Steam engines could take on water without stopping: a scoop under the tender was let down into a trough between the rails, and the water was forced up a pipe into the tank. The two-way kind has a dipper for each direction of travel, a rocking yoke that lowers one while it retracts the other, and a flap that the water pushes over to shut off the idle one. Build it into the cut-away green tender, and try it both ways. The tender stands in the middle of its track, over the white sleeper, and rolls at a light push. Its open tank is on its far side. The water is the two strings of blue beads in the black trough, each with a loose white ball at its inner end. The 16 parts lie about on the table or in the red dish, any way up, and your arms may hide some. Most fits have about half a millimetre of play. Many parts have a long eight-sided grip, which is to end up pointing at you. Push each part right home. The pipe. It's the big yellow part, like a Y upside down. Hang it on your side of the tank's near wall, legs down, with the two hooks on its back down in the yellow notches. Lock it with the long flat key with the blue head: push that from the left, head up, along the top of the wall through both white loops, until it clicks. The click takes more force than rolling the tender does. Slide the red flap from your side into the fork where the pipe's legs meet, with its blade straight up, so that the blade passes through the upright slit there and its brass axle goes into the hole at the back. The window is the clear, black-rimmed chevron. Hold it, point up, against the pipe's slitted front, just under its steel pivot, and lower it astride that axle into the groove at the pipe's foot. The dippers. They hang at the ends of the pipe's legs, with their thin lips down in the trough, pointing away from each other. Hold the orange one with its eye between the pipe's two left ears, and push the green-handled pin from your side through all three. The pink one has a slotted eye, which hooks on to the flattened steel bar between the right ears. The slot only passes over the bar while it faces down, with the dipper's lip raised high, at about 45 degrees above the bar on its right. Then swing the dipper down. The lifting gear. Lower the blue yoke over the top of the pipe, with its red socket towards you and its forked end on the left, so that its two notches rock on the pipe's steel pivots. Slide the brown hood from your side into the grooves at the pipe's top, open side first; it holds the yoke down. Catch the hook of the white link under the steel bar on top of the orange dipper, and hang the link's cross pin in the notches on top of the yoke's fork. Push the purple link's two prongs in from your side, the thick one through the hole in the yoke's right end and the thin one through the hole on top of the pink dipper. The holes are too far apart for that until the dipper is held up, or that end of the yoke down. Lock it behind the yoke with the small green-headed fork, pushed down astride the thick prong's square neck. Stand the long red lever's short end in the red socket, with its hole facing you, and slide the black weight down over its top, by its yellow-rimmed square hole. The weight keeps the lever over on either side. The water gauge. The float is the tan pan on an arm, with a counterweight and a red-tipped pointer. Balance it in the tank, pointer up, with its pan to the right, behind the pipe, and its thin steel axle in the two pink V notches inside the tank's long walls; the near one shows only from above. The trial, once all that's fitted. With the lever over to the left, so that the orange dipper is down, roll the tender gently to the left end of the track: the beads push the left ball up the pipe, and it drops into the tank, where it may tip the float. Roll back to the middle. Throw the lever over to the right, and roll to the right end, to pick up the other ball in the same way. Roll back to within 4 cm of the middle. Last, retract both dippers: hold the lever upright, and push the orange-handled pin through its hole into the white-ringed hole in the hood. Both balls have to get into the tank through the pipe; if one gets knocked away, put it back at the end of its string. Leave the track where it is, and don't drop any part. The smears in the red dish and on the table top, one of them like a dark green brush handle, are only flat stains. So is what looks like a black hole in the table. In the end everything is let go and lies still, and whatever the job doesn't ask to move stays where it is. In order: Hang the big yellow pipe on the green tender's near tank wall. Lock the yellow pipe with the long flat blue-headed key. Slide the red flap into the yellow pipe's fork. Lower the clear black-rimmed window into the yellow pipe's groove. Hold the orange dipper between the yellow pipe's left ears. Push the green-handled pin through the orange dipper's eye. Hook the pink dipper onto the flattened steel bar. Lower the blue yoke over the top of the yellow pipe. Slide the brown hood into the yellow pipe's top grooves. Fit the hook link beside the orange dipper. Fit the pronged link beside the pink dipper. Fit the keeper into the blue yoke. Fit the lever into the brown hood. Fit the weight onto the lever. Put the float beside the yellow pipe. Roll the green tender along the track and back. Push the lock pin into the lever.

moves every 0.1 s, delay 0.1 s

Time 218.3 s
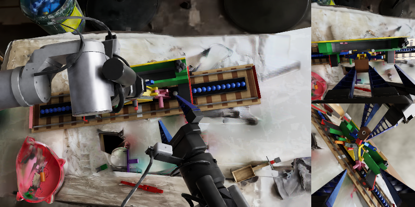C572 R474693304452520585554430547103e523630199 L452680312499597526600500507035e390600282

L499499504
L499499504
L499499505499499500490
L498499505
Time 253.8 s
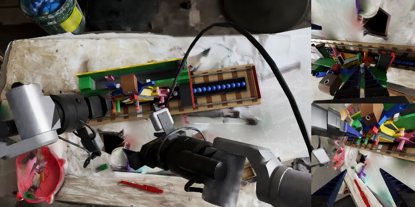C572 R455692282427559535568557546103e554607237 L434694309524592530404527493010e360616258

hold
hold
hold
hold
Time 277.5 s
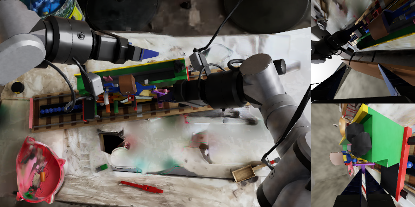C572 R470695311414549516550586505011e532616254 L466659331560578517427544552102e369600278

R499500506500499501490
R499500507
R499499507
R500499505
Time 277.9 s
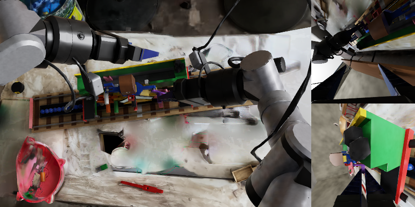C572 R469695312414548515549587505011e529616257 L466659331560578517427544552102e369600278

R500500502
R500499502
hold
hold
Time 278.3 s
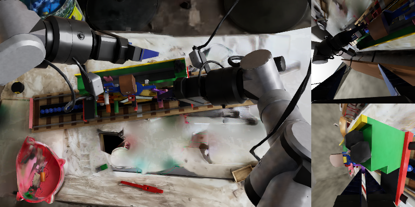C572 R469695313414548515550587505011e529615257 L466659331560578517427544552102e369600278

hold
hold
R500495501500500501490
R501490501500500502490
R500488500500500504490
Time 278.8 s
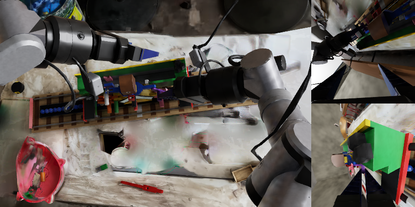C572 R470694313413548515549587505011e529615257 L466659331560578517427544552102e369600278

R499488499500500506490
R498489499499500507490
R497490500499500508490
R498493502500501505490
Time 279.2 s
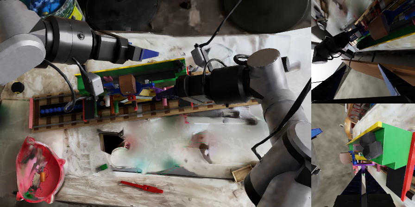C572 R469689312409540514541591505011e528615258 L466659331560578517427544552102e369600278

R499499502e499500500
hold
hold
hold
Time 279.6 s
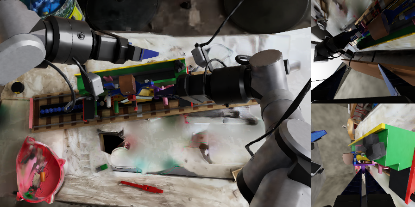C572 R468688313408537515538592505011e526615259 L466659331560578517427544552102e369600278

hold
R500500500500500500514 L490501501495494496500
R500500500500500500510 L481503502490488491500
R513493498499500499507 L467507505486483488500
R527486496 L463508506483480486500
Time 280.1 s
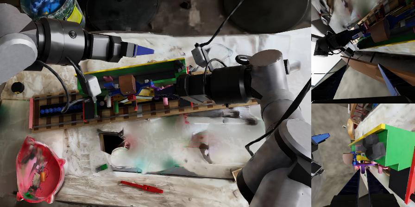C572 R469687313409538515539592505021e528615258 L463659331565574516427556539102e365602275

R521485492496499498500 L461509507484480486500
R505484490492498497500 L464508506485481486500
R493483487489497495515 L468508505487483489500
R489483484487498493515 L471506505489485491500
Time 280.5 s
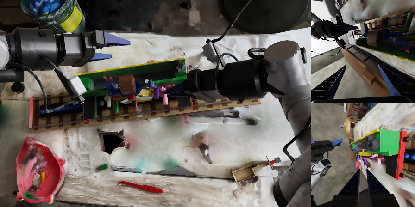C572 R476681311410543511543590496024e539610255 L450661334575564518435576504102e357606267

R482483480484499489508 L477505504491488492500
R479484478480499486500 L479505504492490494500
R475486475481500485500 L486503502496495497500
R475490475482503484500 L492502502
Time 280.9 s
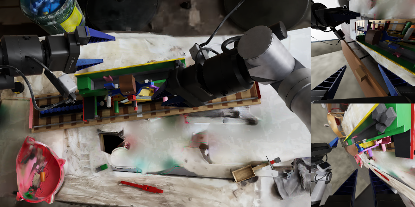C572 R469675303419559498557577471035e547601256 L443663335578558522444581485102e353608262

R475493473484505484500 L496502501
R475496474485506483500 L496502500
R475499473487508484500e491486516 L497501500
R475502474489509486500e488490515 L497501500
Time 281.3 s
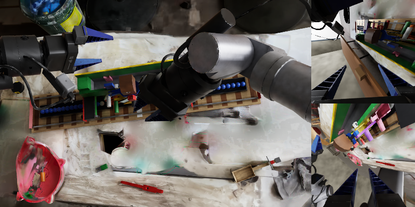C572 R460673294435575489567550446035e546592263 L442663335578558522444582484102e353609261

R473506471489511488500 L497501500
R473509472490513488500 L497501500
R472515469489514489500 L497501500
R471520468489515490500 L497501500
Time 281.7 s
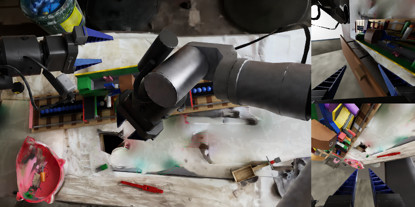C572 R448677284448584487561526425035e540589270 L442663335578558522444582484102e353609261

R471528468487516492500 L498500500
R471534469486516494500e472531499
R480537478490512496500e478533493
R485535484493508498500
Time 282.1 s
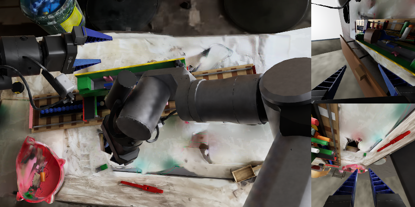C572 R436689272453587483543506410035e528596273 L441663335578558522444581484102e353608261

R492531492496505498500
R494526494
R498514498
R499504498
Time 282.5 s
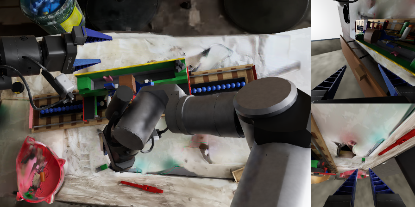C572 R432700269453587482538501407035e522605271 L441663335578558522444581484102e353608261

hold
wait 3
R495509496
R491518495
R490521494500500499500
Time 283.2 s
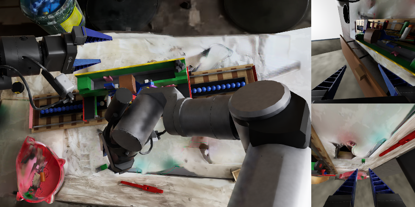C572 R430703268453587482538501407035e520606270 L441663335578558522444581484102e353608261

R491521495
R492517496
R495515497
R497510498
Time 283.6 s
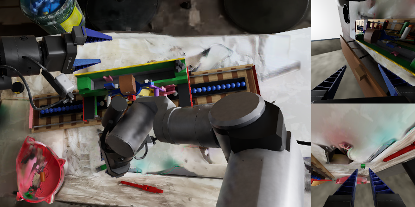C572 R426710267454587482538500407035e514611268 L441663335578558522444581484102e353608261

R498506498
R499503499500500499465
R500501499500500500465
R500500500500500500480
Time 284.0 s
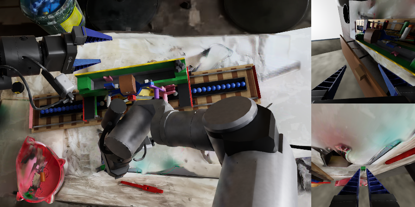C572 R425712266454587482537500407017e512613267 L441663335578558522444581484102e353608261

R501500500500500500488
R501500500500500500488
R501500500500500500488
R501489500
R501477500
R499472501
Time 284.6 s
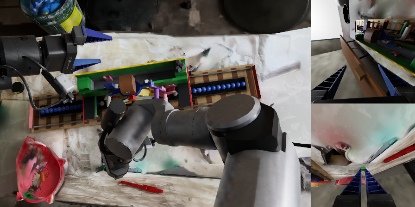C572 R426709266454587482537500407013e514611268 L441663335578558522444581484102e353608261

R499472500
R499483501
R498494501e503501498
Re502504497
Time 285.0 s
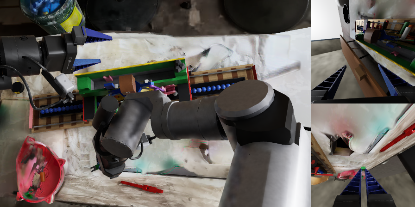C572 R426701266454587482537500407013e517607271 L441663335578558522444581484102e353608261

hold
hold
hold
R509489504506494497490
R517478508511487494490
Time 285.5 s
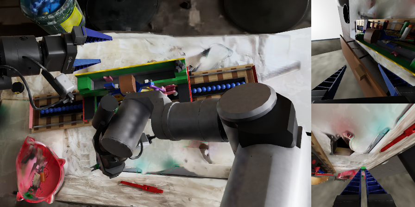C572 R426701266456588482539501408013e517606271 L441663335578558522444581484102e353608261

R525470517517481492490
R531470521520477490490
R533472526522476489490
R532474529524476488490
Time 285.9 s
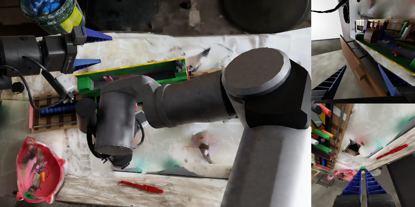C572 R438689274472596495564515425013e519593278 L441663335578558522444581484102e353608261

R531476532525477488490e502474508
R530477534525478489490e504479505
R527477536526481489490
R526477538528482489490
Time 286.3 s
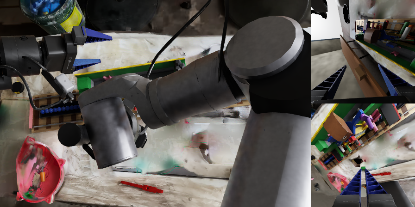C572 R452679288487596525588523458013e520582281 L441663335578558522444581484102e353608261

R524477538529483489490
R524477539529485490490
R520480536528487492490e514515493
R519483534527490492490e518526489
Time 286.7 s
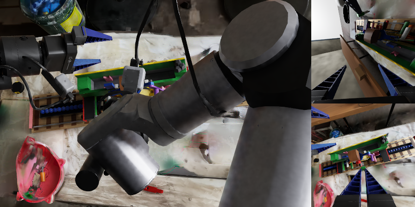C572 R461669306491578562598519491013e521578282 L441663335578558522444581484102e353608261

R516494524522494495490
R513500521520495496490
R511510514514497497490e510530486
R507516509509498498490e513533482
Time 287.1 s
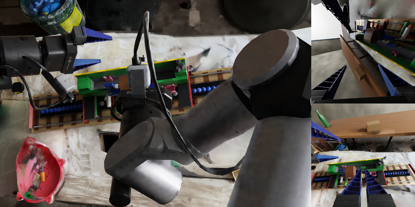C572 R467665317488553584599511507013e525587278 L441663335578558522444581484102e353608261

R506519505504500499490
R502518502
R500510500e504514491
R501504500e506510492
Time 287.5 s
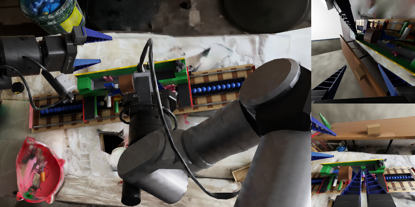C572 R468671319488549587599509509013e527596274 L441663335578558522444581484102e353608261

R502501501
hold
hold
R501500501502502501490
R501501501503503503490
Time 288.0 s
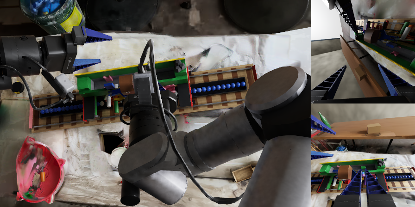C572 R468672319489548587599509508013e528599272 L441663335578558522444581484102e353608261

R499502499502501502490e505512490
Re506508492
R502503500
R501503501
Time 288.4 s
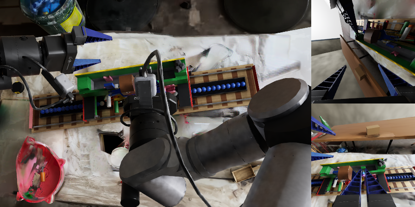C572 R468672319489546588599511507013e529602269 L441663335578558522444581484102e353608261

R500504500500501500490e504511490
R499505499e505514487
R501505499
R501504500501501500490
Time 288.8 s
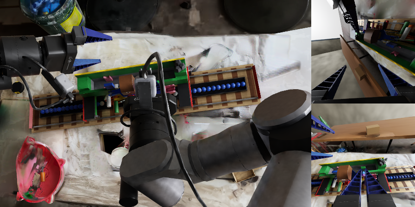C572 R468674319489546588599511506013e530606266 L441663335578558522444581484102e353608261

R500503500
R499504499e502508492
R499503500e504508491
R500503500
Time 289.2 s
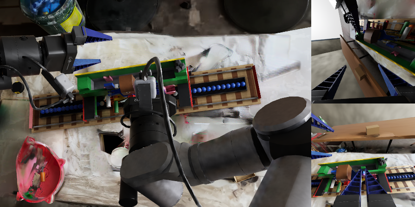C572 R468675319490545589599511506013e530608264 L441663335578558522444581484102e353608261

R500503501
R500503501
R499503500
R498503500
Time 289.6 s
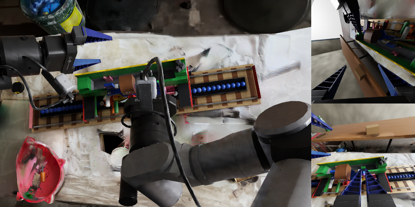C572 R468676319490545589599511506013e530609263 L441663335578558522444581484102e353608261

R499502500e501505495
Re502504495
hold
hold
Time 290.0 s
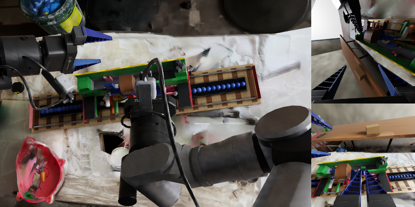C572 R467677319490545589599511506013e531610262 L441663335578558522444581484102e353608261

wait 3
R501500500
hold
R501500500
R502500500
R501500500
hold
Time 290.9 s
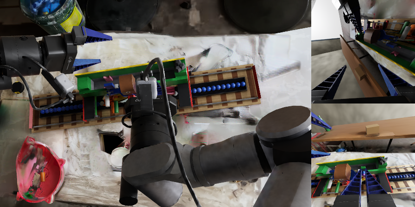C572 R468677320490545589599511506013e531610261 L441663335578558522444581484102e353608261

R498500499
R498500499
R497500499e500504496
R497500499e500504496
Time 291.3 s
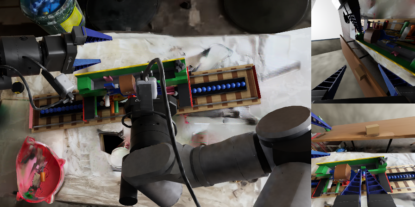C572 R468676320490545589599510506013e531610261 L441663335578558522444581484102e353608261

R497501499
R498501499
R498501499
R497500499
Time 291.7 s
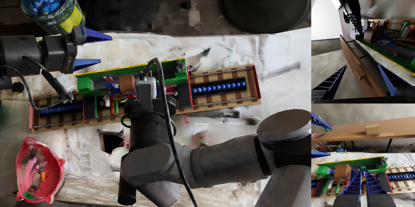C572 R467677320490545589599511505013e531611260 L441663335578558522444581484102e353608261

R498500499
hold
R500500499
R500500500
hold
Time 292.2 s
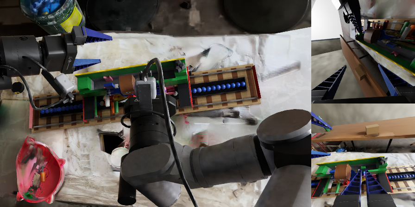C572 R468677320490545589599510505013e531611260 L441663335578558522444581484102e353608261

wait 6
R499500499
hold
hold
R500500499
hold
R500500499
hold
hold
R500501500
hold
hold
R500501501
hold
hold
hold
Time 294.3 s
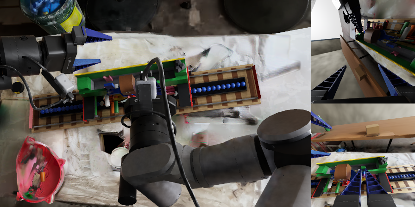C572 R467677319490545589599511506013e531611260 L441663335578558522444581484102e353608261

R500500501
hold
R500500500
hold
R500500499
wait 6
R501497500
R501493500500501501490
R502492500
R502491501
R503491502
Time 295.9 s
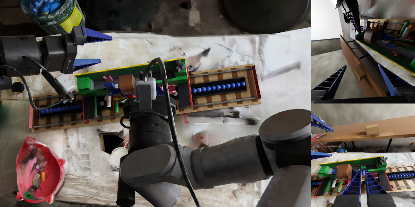C572 R467675319490545589599512505013e532611260 L441663335578558522444581484102e353608261

R504491502
R502494502
R501497502
R501498502
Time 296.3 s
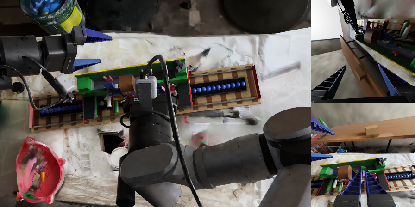C572 R468673318490545589599512505013e533610261 L441663335578558522444581484102e353608261

R501498502
R501499502
hold
hold
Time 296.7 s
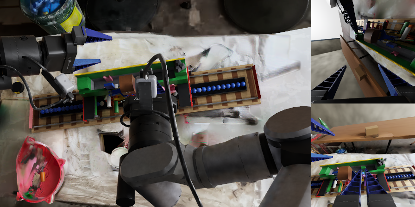C572 R468672319491545589599512505013e533609261 L441663335578558522444581484102e353608261

hold
R500500501499499501490
R500500500499498501490
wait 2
R499502499
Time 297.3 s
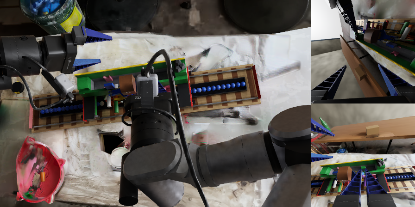C572 R469672319489545588599512506013e534608261 L441663335578558522444581484102e353608261

R499503499
R499504499501501500490
R499505498
R500507497
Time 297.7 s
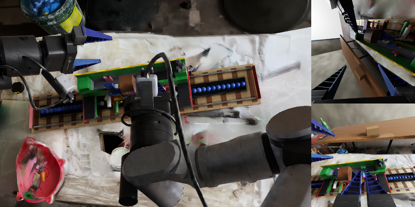C572 R468672319489544589599513506013e533609261 L441663335578558522444581484102e353608261

R500506499500502500490
R499505499
R499504499
R500504499
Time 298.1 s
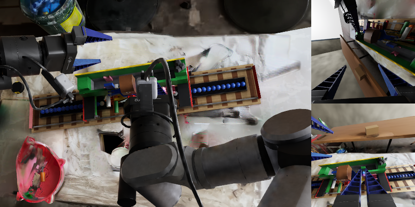C572 R468674319491544589599513504013e532611260 L441663335578558522444581484102e353608261

R499504499
R499504499
R498504499
R498505499
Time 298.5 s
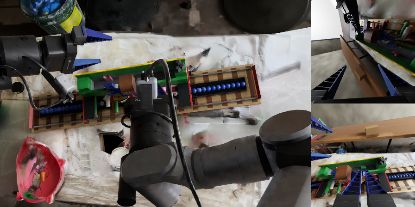C572 R468675319491544589599513504013e532611260 L441663335578558522444581484102e353608261

R499505499
R500504498
R500502498
R499502498
